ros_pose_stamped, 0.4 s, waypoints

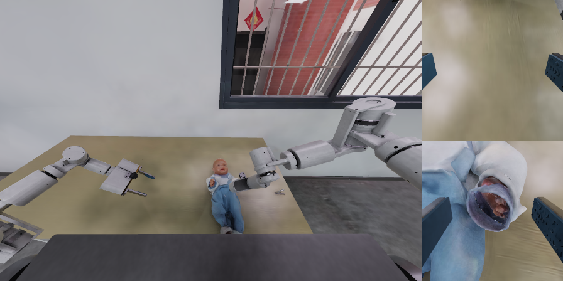R 401 -153 125, 42 9 -90, 21 -98 0, 69. L 397 346 142, -3 -76 -65, -100 4 0, 94. Base. Camera 56 -1 739, 77 1 -64, 0 -100 -1
right_pose: {position: {x: 0.4007, y: -0.1533, z: 0.1252}, orientation: {x: -0.970, y: -0.104, z: -0.219, w: 0.022}}
right_gripper: {position: 0.0690}
left_pose: {position: {x: 0.3973, y: 0.3459, z: 0.1419}, orientation: {x: 0.630, y: -0.654, z: 0.292, w: 0.301}}
left_gripper: {position: 0.0940}
base: {forward: 0.0000, left: 0.0000, turn_left: 0.000}

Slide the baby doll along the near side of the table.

right_pose: {position: {x: 0.4097, y: -0.1519, z: 0.1066}, orientation: {x: -0.970, y: -0.103, z: -0.219, w: 0.022}}
right_gripper: {position: 0.0697}
left_pose: {position: {x: 0.3972, y: 0.3462, z: 0.1418}, orientation: {x: 0.630, y: -0.654, z: 0.291, w: 0.301}}
base: {forward: -0.0001, left: -0.0002, turn_left: 0.000}
